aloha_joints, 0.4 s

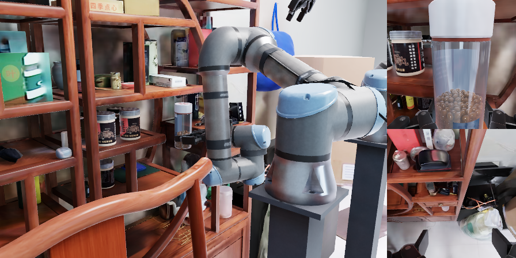R joints -73 -53 -113 -77 81 16, 374 -375 415, 49 -2 -87, -3 -100 1, 88. L joints -111 -159 -119 90 124 -5, 543 114 -7, 97 22 -13, 22 -97 0, 63. Camera -292 985 311, 65 -73 -23, -75 -67 0
[-1.936, -2.776, -2.082, 1.565, 2.156, -0.088, 0.72, -1.272, -0.922, -1.964, -1.337, 1.407, 0.275, 1.00]

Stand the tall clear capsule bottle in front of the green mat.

[-1.868, -3.031, -1.668, 1.420, 2.008, -0.064, 0.26, -1.272, -0.922, -1.964, -1.337, 1.407, 0.275, 1.00]
